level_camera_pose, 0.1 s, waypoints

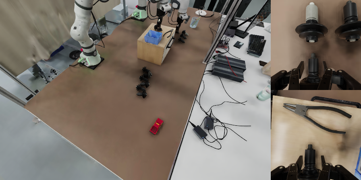R 212 624 1154, 1 100 -1, -31 -1 -95, 47. L 499 832 1462, 0 100 1, -47 1 -88, 48. Camera 858, -2 82 57, 100 2 0
R553656539501600499469499405047 L625708616500600501453501412048

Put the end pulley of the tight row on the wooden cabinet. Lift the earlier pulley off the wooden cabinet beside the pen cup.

R553646539500600500469500405042 L625700616500600501453501412042
